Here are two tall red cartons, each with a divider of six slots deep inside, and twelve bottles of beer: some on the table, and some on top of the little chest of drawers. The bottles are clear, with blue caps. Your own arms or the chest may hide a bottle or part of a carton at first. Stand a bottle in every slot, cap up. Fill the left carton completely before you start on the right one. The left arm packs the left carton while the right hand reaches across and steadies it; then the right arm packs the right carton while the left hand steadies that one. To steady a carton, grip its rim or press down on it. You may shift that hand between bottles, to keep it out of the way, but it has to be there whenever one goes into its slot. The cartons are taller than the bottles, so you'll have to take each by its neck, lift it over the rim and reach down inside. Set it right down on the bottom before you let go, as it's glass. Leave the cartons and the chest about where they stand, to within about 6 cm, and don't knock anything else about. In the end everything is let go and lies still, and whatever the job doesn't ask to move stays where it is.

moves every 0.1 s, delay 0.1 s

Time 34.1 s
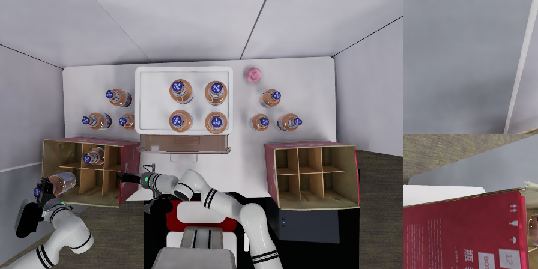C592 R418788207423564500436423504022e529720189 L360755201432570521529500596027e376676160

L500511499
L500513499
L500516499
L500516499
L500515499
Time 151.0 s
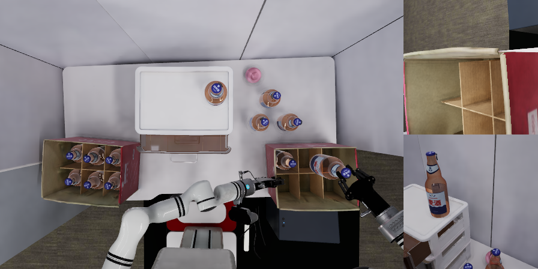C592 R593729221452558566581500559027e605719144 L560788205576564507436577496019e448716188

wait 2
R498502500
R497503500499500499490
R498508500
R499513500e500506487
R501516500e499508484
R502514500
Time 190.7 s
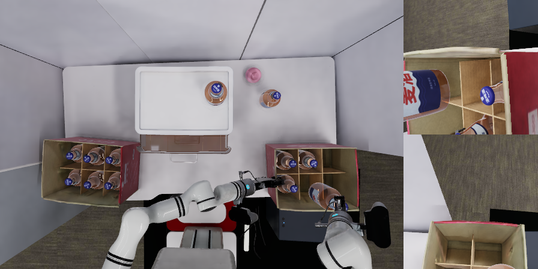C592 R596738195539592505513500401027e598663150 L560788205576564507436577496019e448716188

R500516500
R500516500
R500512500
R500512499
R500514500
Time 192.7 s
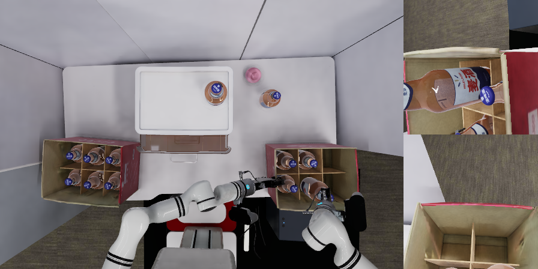C592 R597765195539592505513500401027e602675157 L560788205576564507436577496019e448716188

R499513499
R499512499
R499514499
R499516499
R498517499
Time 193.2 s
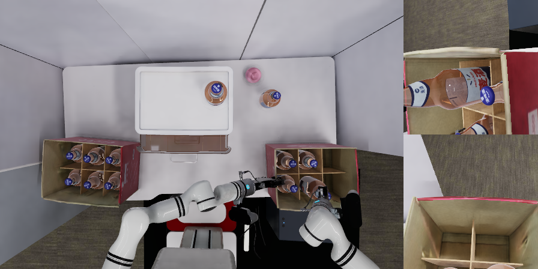C592 R597772195539592505513500401027e603680158 L560788205576564507436577496019e448716188

R499517499
R499517498
R499516498
R499516499
R499512499
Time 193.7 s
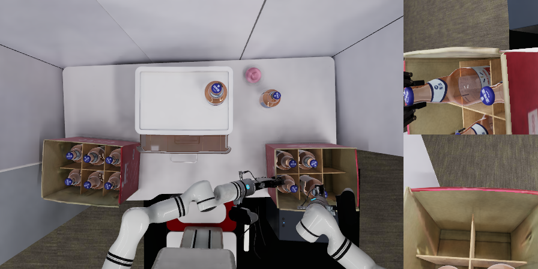C592 R597779195539592505513500401027e603685160 L560788205576564507436577496019e448716188

R499512499
R499515499
R499517499
R499517498
R499516498
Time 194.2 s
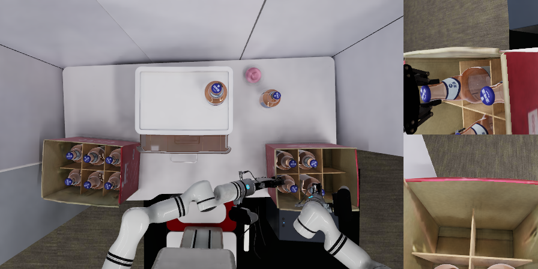C592 R597786195539592505513500401027e603690161 L560788205576564507436577496019e448716188

R499516498
R499516499
R499516499
R499512498
R498513498
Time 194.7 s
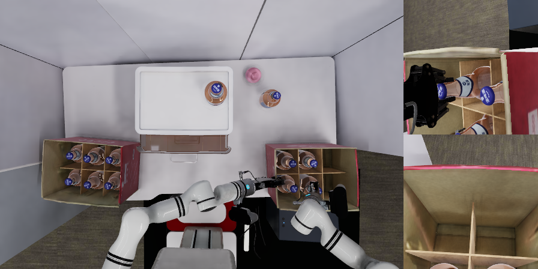C592 R597793195539592505513500401027e603695162 L560788205576564507436577496019e448716188

R499515499
R499511499
R499509498
R500510498
R499510498
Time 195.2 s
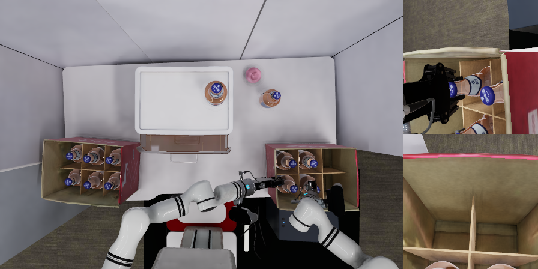C592 R597798195539592505513500401027e603699163 L560788205576564507436577496019e448716188

R498508498
R499505499499500500519
R499504498499500500519
R499503498499500500516 L499501500
R497503497
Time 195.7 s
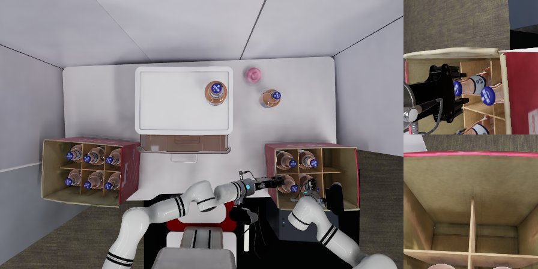C592 R597799196540592505513500401044e603700163 L561788205577564507436577496019e448716188

R497503496 L498501500
R497503496 L498501500
R497502497 L498501500
R498495498 L499501500
R499489499 L499501500
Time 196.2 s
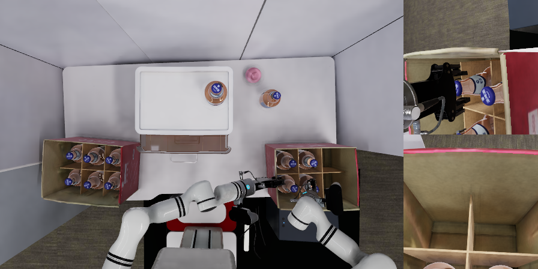C592 R596799194539592504513499401044e603700163 L561788205577564507436577496019e448716188

R501484502 L498501500
R501484502 L498501500
R501484501 L498501500
R501484501e500483499 L499502500
R501483501 L499501500
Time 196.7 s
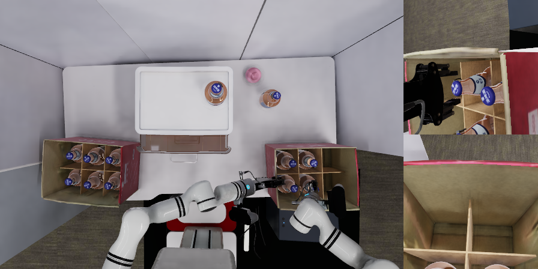C592 R596792194539592504513499401044e603695163 L561788205577564507436577496019e448716188

R501483502 L498501500
R500488502 L498502500
R501488501 L498502500
R500486501 L498501500
R501487501 L498501500
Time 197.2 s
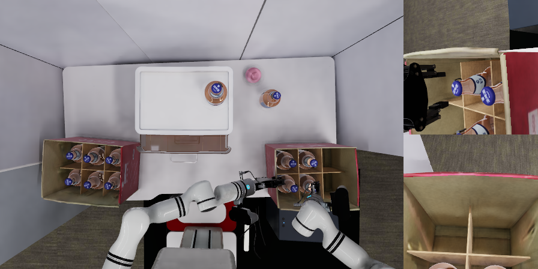C592 R596785195539592504512499401044e603689162 L561788205577564507436577496019e448716188

R501493501 L498502500
R501497501 L498502500
L498501500
L498501500
L498502500
L499502500
L499501500
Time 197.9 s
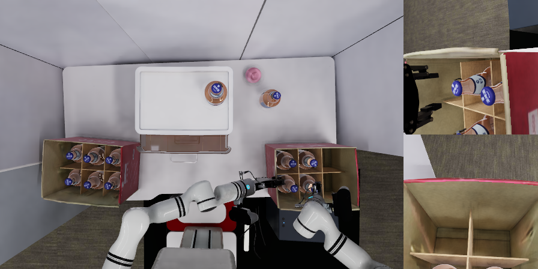C592 R596784195539592504513499401044e603687162 L561788205577564507436577496018e448716188

L498501500
L498502500
L498502500
L498501500
L498501500
L498502500
R497499506501497500500e499500501 L498502500
R488494525503491500500e496502508 L498502500
R475487550506482500500e490504518 L498501500
R460477572509474499500e484505528 L498501500
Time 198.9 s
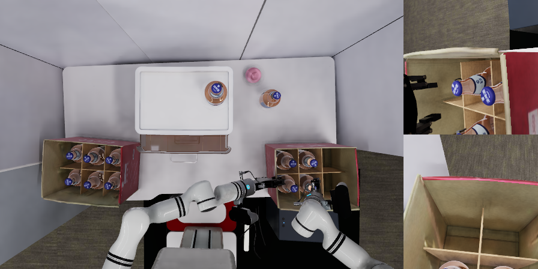C592 R592781205539591513526503403044e599688166 L561788205577564507436577496018e448716188

R445466584511469497500e476505535 L498502500
R428455590513465496500e468503540 L498502500
R414445587514462494500e460499541 L498502500
R405435577515462492500e454495539 L498502500
R398429564516463490500e448492535 L498501500
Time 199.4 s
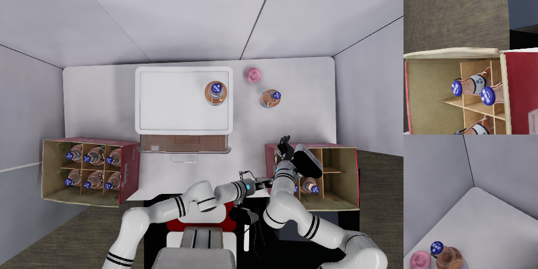C592 R557756247526580553578514439044e584688182 L561788205577564507436577496018e448716188

R398428547515465489500e445489529 L498501500
R401431531514468488500e445487523 L498502500
R412438517513474489500e448487516 L498502500
R425448506511479490500e455488510 L498502500
R444462500509484492500e466490505 L498502500
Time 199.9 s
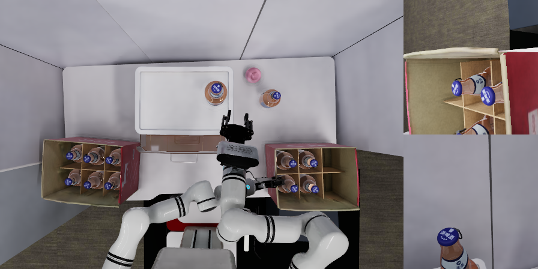C592 R512723261506561579599504489044e561683193 L561788205577564507436577496018e448716188

R465478498505490495500e480494502 L498501500
R486492499502496498500e491498501 L498502500
R497498500 L498502500
L498502500
L498502500
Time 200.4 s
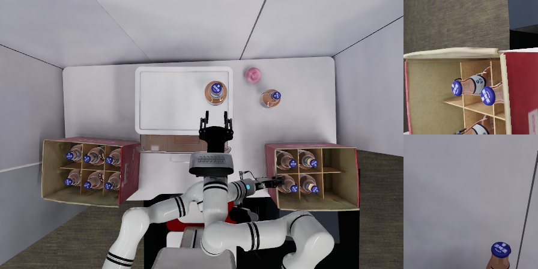C592 R503717261502557582600500498044e554680194 L561788205577564507436577496018e448716188

L498502500
L499502500
L498502500
L498502500
L498502500
L498502500
L498502500
L498502500
L498502500
L498502500
R500503505500500500510 L498502500
R500505511500500500510 L498502500
R501507514500500500507 L498502500
R501507514 L498502500
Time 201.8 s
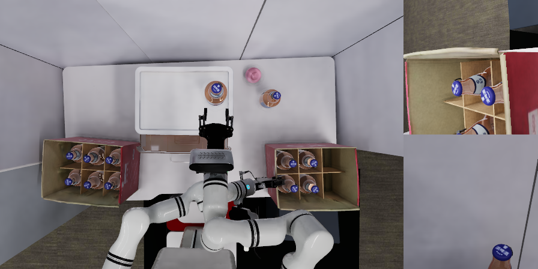C592 R503719264501556583600500498053e554682194 L561788205577564507436577496018e448716188

R501507514 L498502500
R501507514 L498502500
R500507513 L498502500
R500507513 L498502500
R500505510 L498502500
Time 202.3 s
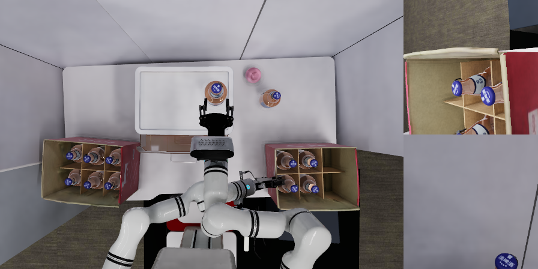C592 R503722271501556582600500498054e554684195 L561788205577564507436577496018e448716188

R501505510 L498502500
R501506512 L498502500
R501507512 L498502500
R501506511 L498502500
R500505510 L498502500
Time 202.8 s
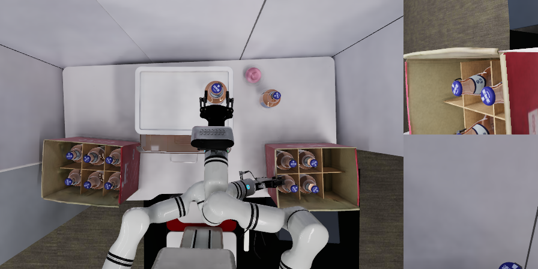C592 R504724276501557582600500498054e553686195 L561788205577564507436577496018e448716188

R501505509 L498502500
R500504508 L498502500
R501503506 L498502500
R500503506500500500486 L498502500
R500503506500500499486 L498502500
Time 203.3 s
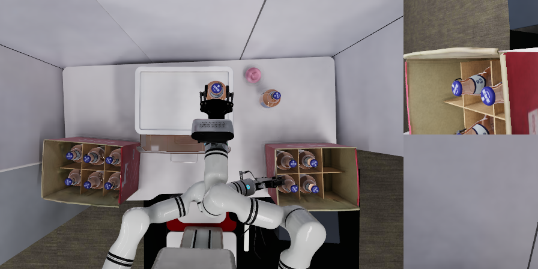C592 R504726280501557582600501498050e553687195 L561788205577564507436577496018e448716188

R501503504500500499491 L498502500
R500501502500500500460 L498502500
R499500501500500500460 L498502500
R500500500500500500472 L498502500
R500500500500500500474 L498502500
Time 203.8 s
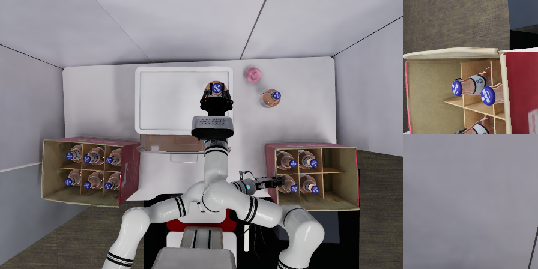C592 R504727281502557582600500498027e552687195 L561788205577564507436577496018e448716188

R500500500500500500474 L498502500
R501500500500500500474 L498502500
R501494500 L498502500
R500488500 L498502500
R500482501 L498502500
R499480502 L498502500
R499482504 L498502500
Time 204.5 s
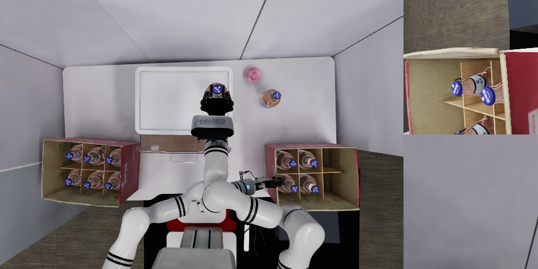C592 R504725280502559581600500497027e552686195 L561788205577564507436577496018e448716188

R499487504 L498502500
R499490503 L498502500
R499489503 L498502500
R499489503 L498502500
R498489504 L498502500
R498492503 L498502500
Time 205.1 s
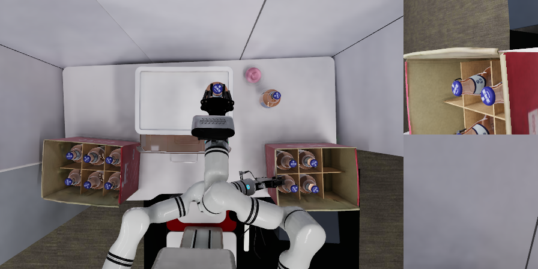C592 R504723280502558582600500497027e552685195 L561788205577564507436577496018e448716188

R499495502 L498502500
R499498501 L498502500
L498502500
L498502500
L498502500
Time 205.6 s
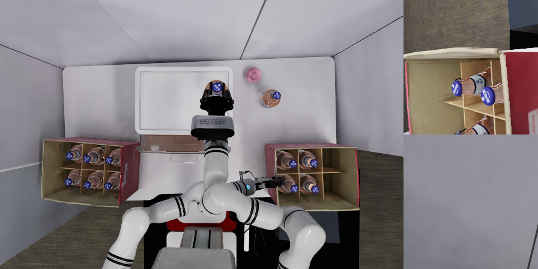C592 R504722281502557582600500498027e553684195 L561788205577564507436577496018e448716188

L498502500
R506499500500501500490e503499500 L498502500
R522499501500504502490e513498498 L498502500
R547500500500510504490e528496495 L498502500
R572502498499515505490e541494490 L498502500
R591503492499518505490e551492483 L498502500
R606506482499521504490e558490475 L498502500
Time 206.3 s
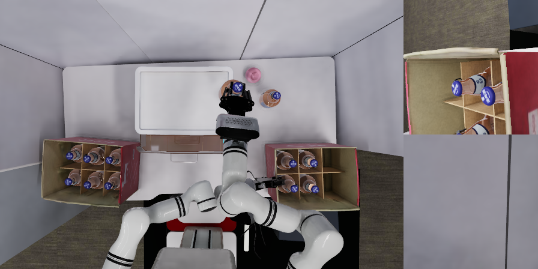C592 R527721280511557581598509481027e566682190 L561788205577564507436577496018e448716188

R616509470499524503490e559487466 L498502500
R621512457499525501490e557484458 L498502500
R619512445498526499490e551481451 L498502500
R614513433497526497490e541478448 L498502500
R604511425496525495490e531476447 L498502500
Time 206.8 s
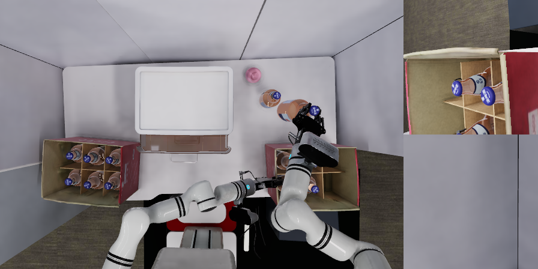C592 R581726259540559570582512443027e590674172 L561788205577564507436577496018e448716188

R592509421496524494490e520475449 L498502500
R578506422496522494490e511476454 L498502500
R561503430496519494490e505479462 L498502500
R545500444496515495490e501484473 L498502500
R528499465497509496490e499490484 L498502500
